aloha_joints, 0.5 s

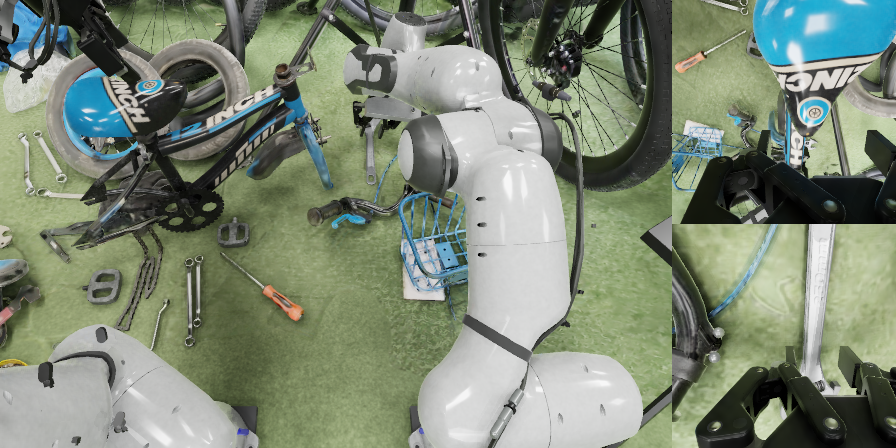R joints 5 57 3 -69 9 128 0, 757 -103 31, 2 18 -98, 0 98 18, 48. L joints -34 -22 45 -113 -3 105 76, 499 325 451, 18 -29 -94, 91 41 5, 89. Camera -108 -3 908, 54 0 -84, -1 -100 0
[-0.591, -0.382, 0.790, -1.976, -0.052, 1.834, 1.320, 1.00, 0.092, 0.991, 0.056, -1.208, 0.156, 2.231, 0.005, 0.54]

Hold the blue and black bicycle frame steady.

[-0.591, -0.382, 0.790, -1.976, -0.052, 1.834, 1.320, 1.00, 0.073, 0.817, 0.065, -1.346, 0.134, 2.163, -0.048, 0.54]
